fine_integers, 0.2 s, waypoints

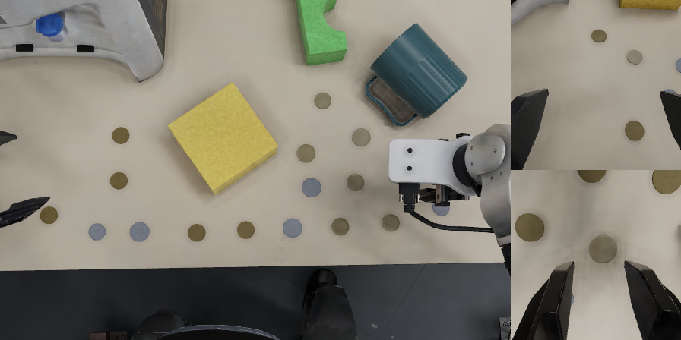R 272 -211 32, 0 31 -95, 100 0 0, 36. L 255 267 78, 39 -66 -64, -82 -56 7, 85. Camera 138 -15 852, 16 1 -99, 5 -100 0
27233,-21113,3166,-20541,-20491,-3273,3582,25489,26704,7763,22268,-11326,9886,8460

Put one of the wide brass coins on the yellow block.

27572,-20610,2745,-20208,-21021,-2936,3590,25489,26703,7764,22268,-11326,9887,8460
